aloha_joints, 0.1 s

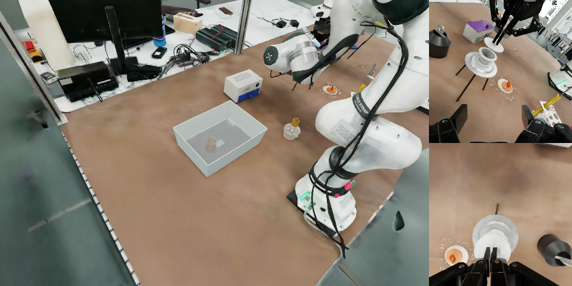R joints 56 31 -12 -84 6 115 -53, 486 -25 226, 1 1 -100, 99 11 1, 4. L joints -77 9 51 -140 -98 121 104, 418 140 208, 0 -89 -45, -81 -27 52, 78. Camera -57 1133 788, 48 -45 -76, -62 -78 7
[-1.336, 0.165, 0.883, -2.442, -1.711, 2.115, 1.823, 0.88, 0.970, 0.550, -0.216, -1.474, 0.107, 2.000, -0.922, 0.05]

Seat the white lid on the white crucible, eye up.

[-1.336, 0.165, 0.883, -2.442, -1.711, 2.115, 1.823, 0.88, 0.964, 0.556, -0.216, -1.490, 0.112, 2.015, -0.931, 0.00]
